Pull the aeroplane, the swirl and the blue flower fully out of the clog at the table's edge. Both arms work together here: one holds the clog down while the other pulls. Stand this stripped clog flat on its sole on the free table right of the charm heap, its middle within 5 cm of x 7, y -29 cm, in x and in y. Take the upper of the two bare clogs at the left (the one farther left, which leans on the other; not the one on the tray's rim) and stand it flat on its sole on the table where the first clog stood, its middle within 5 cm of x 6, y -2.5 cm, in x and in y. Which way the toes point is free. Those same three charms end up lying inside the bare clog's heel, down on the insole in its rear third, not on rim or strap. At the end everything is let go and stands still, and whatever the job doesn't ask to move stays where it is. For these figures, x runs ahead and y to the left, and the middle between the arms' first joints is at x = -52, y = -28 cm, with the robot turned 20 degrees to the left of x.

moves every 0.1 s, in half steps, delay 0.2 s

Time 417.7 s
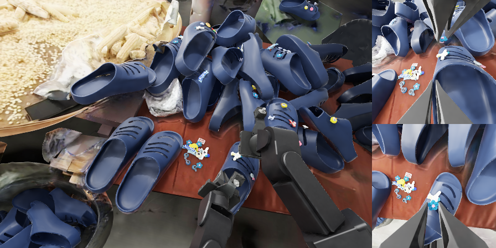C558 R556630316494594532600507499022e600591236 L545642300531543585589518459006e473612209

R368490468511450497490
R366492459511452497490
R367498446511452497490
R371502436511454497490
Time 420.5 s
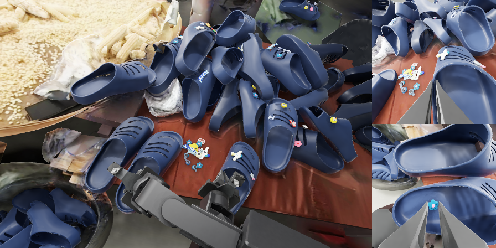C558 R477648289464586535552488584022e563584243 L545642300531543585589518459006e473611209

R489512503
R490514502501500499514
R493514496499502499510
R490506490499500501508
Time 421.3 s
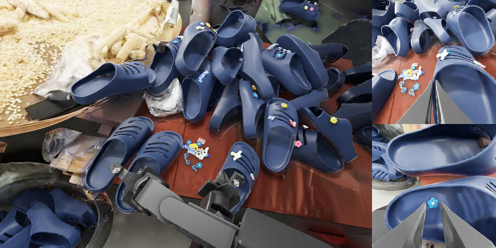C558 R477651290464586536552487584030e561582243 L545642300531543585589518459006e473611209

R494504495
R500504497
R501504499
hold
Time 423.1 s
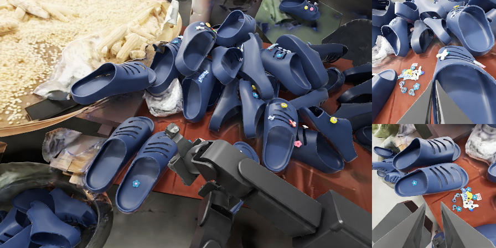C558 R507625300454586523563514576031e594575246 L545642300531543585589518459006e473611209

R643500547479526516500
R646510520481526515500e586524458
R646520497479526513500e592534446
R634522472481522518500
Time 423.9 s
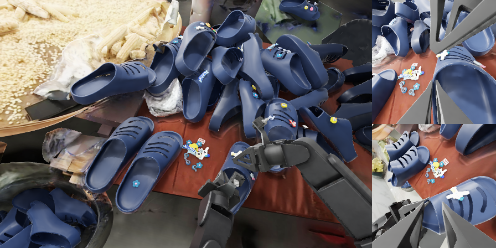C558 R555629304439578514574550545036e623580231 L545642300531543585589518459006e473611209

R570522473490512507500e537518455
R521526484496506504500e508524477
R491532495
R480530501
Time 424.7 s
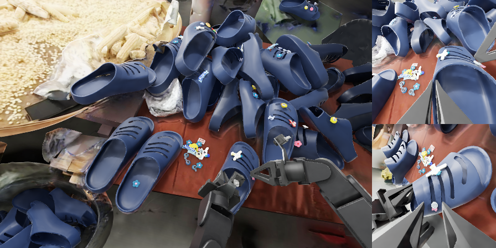C558 R568638298433573514573560533036e632586221 L545642300531543585589518459006e473611209

R506504500
R506504500
R506504500
R506504500
R506502500
R504502498
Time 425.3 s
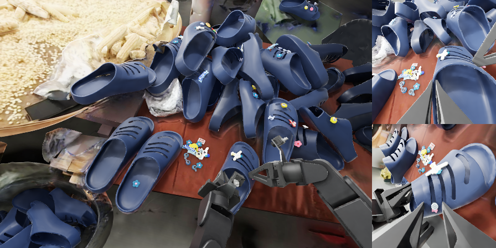C558 R567639298434574513573560533036e631586222 L545643300531543585589518458006e473611209

R504502498
hold
R501508499499498501500
R500512497496494502500
R501510499
R492500503
R486494503
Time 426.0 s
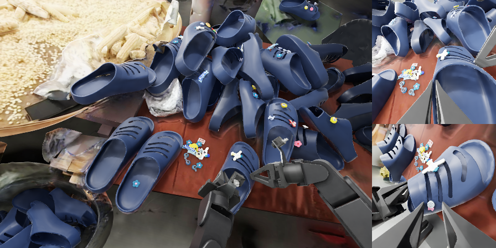C558 R569641297434574511573560533036e631586222 L545643300531543585589518458006e473611209

R486494503
R484494502
R486494503
R486494503501498501464
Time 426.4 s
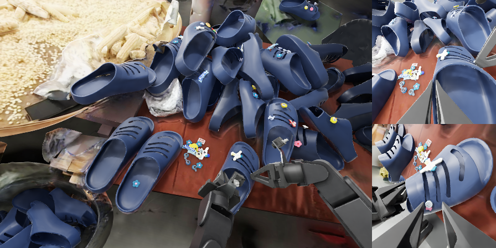C558 R570642297434574511573560533036e631587222 L545643300531543585589518458006e473611209

R487498502501498501464
R493500499501500501479
R500502500500502500489
R499502499500500500489
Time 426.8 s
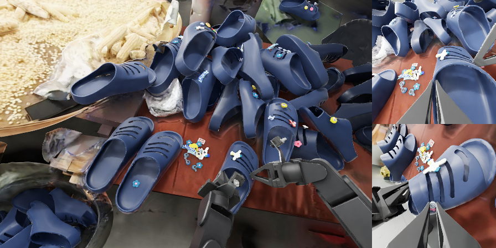C558 R568641297433574511572560534012e630587222 L545642300531543585589518458006e473611209

R499502499500500500489
R506494500
R511486500
R516478501
R521468504
R518444501
R521418504
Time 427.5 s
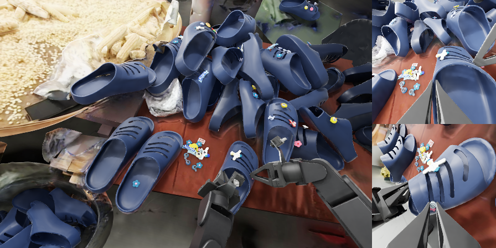C558 R568641297433574510572561533012e630586222 L545642300531543585589518458006e473611209

R520428508507498501490
R512450514509500503490
R510476507
R511482505
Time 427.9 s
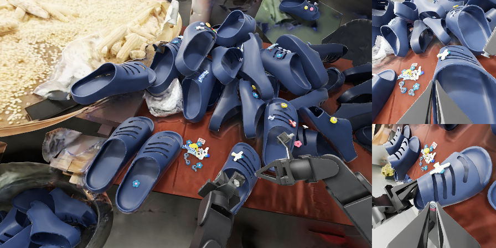C558 R569633297434574509572561533012e633584222 L545643300531543585589518458006e473611209

R511482505
R511482505
R511482505
R509486505
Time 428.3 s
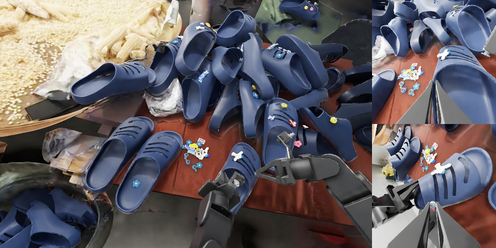C558 R569633297433574509572561533012e633583222 L545643300531543585589518458006e473611209

R503490506
R500494503
hold
hold
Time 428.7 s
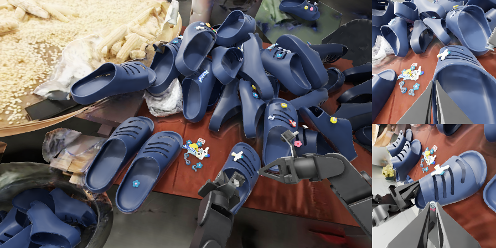C558 R571631297433574510572561534012e634583221 L545643300531543585589518458006e473611209

hold
R475496509504494496490
R451492520508488491490
R411486537514480483490
R370492539515472478490
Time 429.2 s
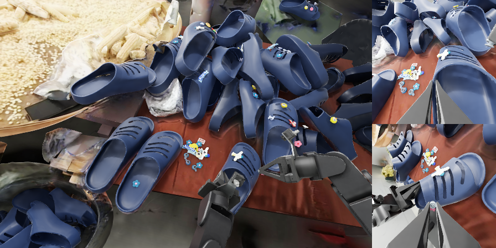C558 R570629299434575511573559536012e632582223 L545643300531543585589518458006e473611209

R351492538516470480490
R361492539515472478490
R373498526515472476490
R370504509516472474490
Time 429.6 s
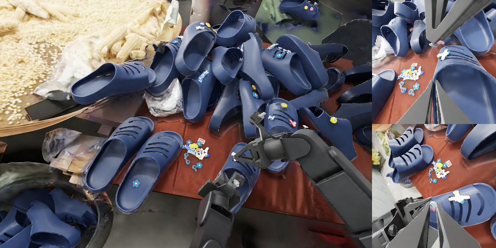C558 R548625307444582510572542556012e617578236 L545643300531543585589518458006e473611209

R369512473515472476490
R371518447515472478490
R378520426515472481490e434524506
R376516413515472481490e432526502
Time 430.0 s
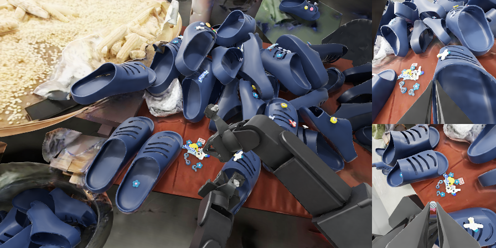C558 R525624308457590511566523571012e599574245 L545643300531543585589518458006e473611209

R367522399512470484490
R371532395512468481490
R380544406511472483490
R387552418509476484490
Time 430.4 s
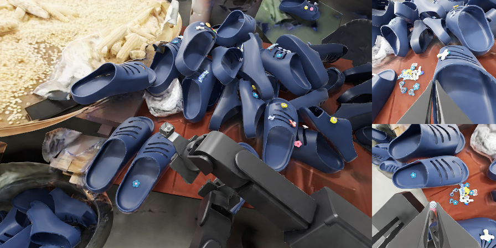C558 R504625296467593516556505583012e586576246 L545643300531543585589518458006e473611209

R412580447502486489490
R434602476498494496490
R476606499496502493490
R496596502495504490490
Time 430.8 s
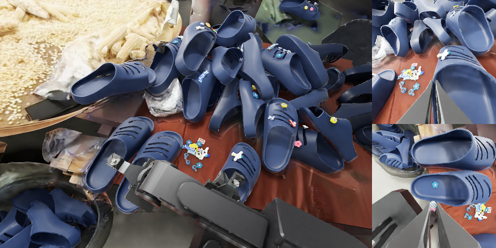C558 R482632284470594518543496590012e570579246 L545643300531543585589518458006e473611209

R499576504498502493490
R491566495
R490548488498500496514
R497532486498500496511
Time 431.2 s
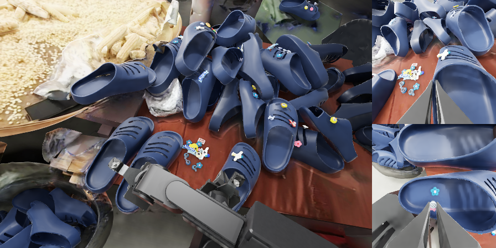C558 R481646287472594518545496589012e563581244 L545643300531543585589518458006e473611209

R497520486500498497509
R494518486
R494518486
R494518486
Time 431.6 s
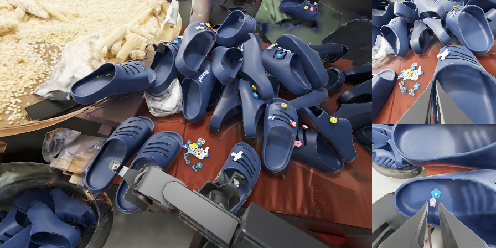C558 R481649287473595518545496589021e561582243 L545643300531543585589518458006e473611209

R494516486
R494508492
R497502497
hold
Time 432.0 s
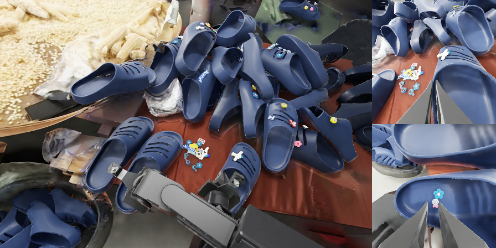C558 R480651285473595517545496589021e560583242 L545643300531543585589518458006e473611209

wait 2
R503470494
R504440490
R517398488500496506500
R545374502503498506500
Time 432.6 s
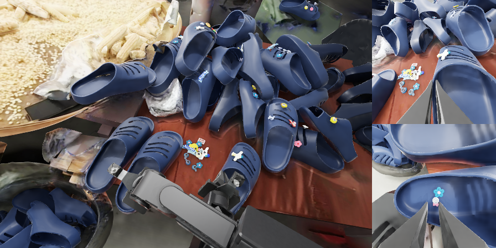C558 R480650283476596517545496589021e561583243 L545643300531543585589518458006e473611209

R585388544503518503507
R597414561499534501507
R601450571494542497512
R610466582493548496509
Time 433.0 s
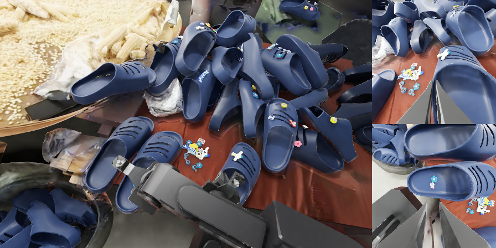C558 R490632284478596517552496586026e573579246 L545643300531543585589518458006e473611209

R614470591493554496513
R622472596493556493509
R627478593491556492513e532448516
R627480590493556493510e525442518
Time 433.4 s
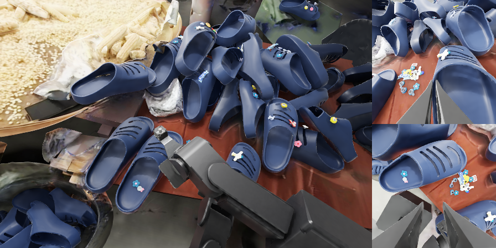C558 R509628298489598517577498564041e581576247 L545643300531543585589518458006e473611209

R627486578495556487508
R618500556490558490500
R604512535488556492500
R597510531490558493500
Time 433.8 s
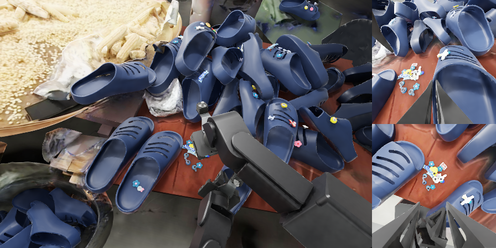C558 R531627312501599513595495530053e583569249 L545643300531543585589518458006e473611209

R590508527493556493500
R591508526493556493500
R560512515493542496500e473474508
R540514507496532499500e469478507
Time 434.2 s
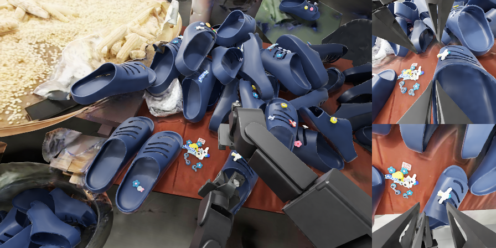C558 R550632316511599505599489495054e583568249 L545643300531543585589518458006e473611209

R530520503500516494500
R517532494
R504538487
R498548479
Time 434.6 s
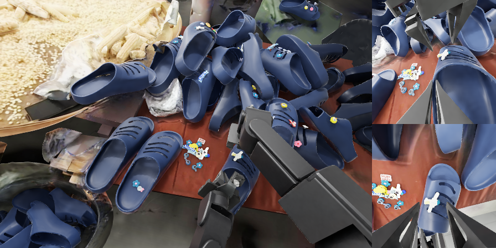C558 R561638317515599499595485472054e579567250 L545643300531543585589518458006e473611209

R495530485
R494508495
R493494502
R493494502
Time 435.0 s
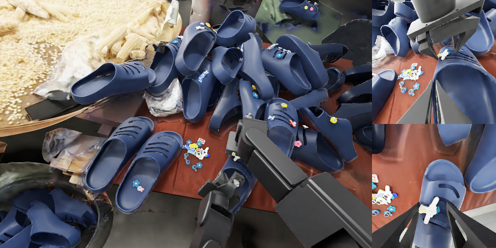C558 R562645314517599498595484473054e579570249 L545643300531543585589518458006e473611209

R493494502
R494494503
R496494502
R497496500
hold
R496496502
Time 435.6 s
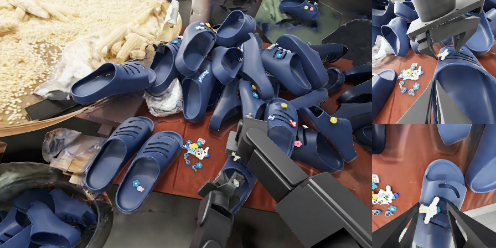C558 R561645314515599498595485472054e579570249 L545643300531543585589518458006e473611209

hold
hold
R501500501500500500460
R500500500500500500460
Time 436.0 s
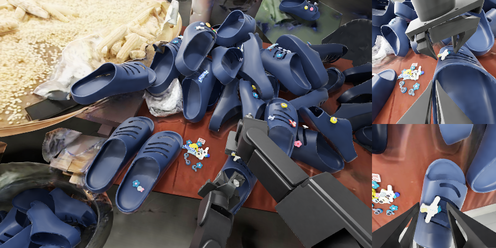C558 R561645314515599498595485472055e579570249 L545643300531543585589518458006e473611209

R506502500500502500460
R506502500499502499464
R506502500499500499464
R506502500501502499464
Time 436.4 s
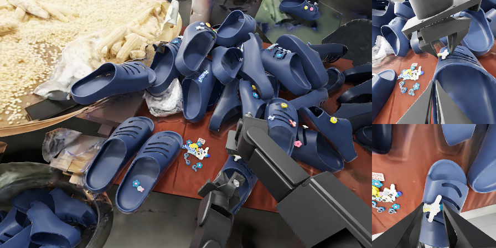C558 R560644314514599498595487473037e579570249 L545643300531543585589518458006e473612209

R506492503
R500482506
R497474509
R496464510
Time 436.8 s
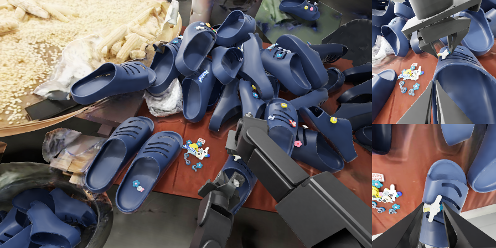C558 R560644314514599498595486472037e579570249 L545643300531543585589518458006e473612209

R498440511
R498426514
R505442518506494497490
R512470517506496497490
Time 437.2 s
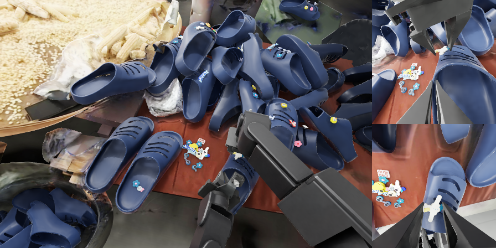C558 R558638314512599495595487471037e580567250 L545643300531543585589518458006e473612209

R509494505
R509498503
R509498503
R509498503e503490503
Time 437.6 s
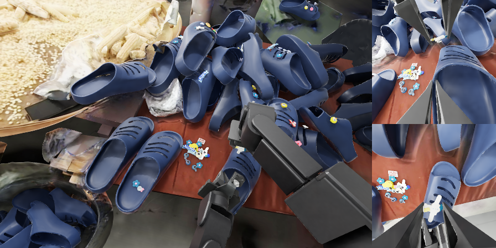C558 R558632316512599497595488472037e581564251 L545643300531543585589518458006e473612209

R509498503
R509492505
R502490507
R497494503
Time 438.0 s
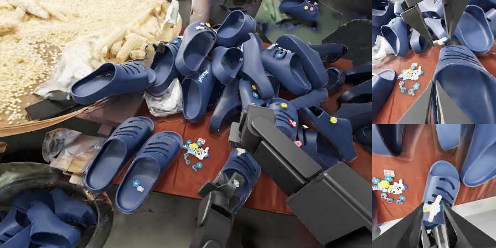C558 R559633315514599497595486473037e581564251 L545643300531543585589518458006e473612209

hold
hold
hold
hold
